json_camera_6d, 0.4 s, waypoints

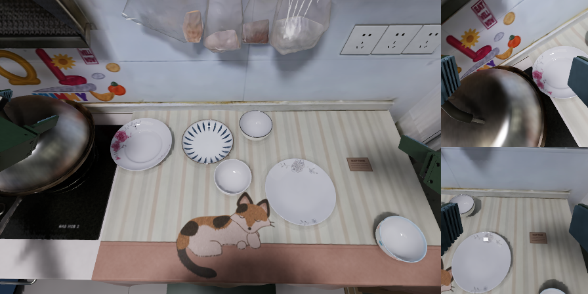R 357 -5 382, 0 -41 91, 100 -2 -2, 86. L -370 -72 443, 5 -39 92, 85 51 17, 86. Camera 718, -1 -49 -87
{"right": {"position": [0.357, -0.005, 0.382], "rotation": [-0.029, -0.911, -0.412, 1.000, -0.025, -0.016], "gripper": 0.086}, "left": {"position": [-0.370, -0.072, 0.443], "rotation": [0.532, -0.768, -0.358, 0.845, 0.507, 0.170], "gripper": 0.086}}

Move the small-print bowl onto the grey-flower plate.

{"right": {"position": [0.328, 0.006, 0.407], "rotation": [-0.243, -0.905, -0.350, 0.968, -0.247, -0.035], "gripper": 0.039}, "left": {"position": [-0.370, -0.072, 0.443], "rotation": [0.532, -0.768, -0.358, 0.845, 0.507, 0.170], "gripper": 0.086}}
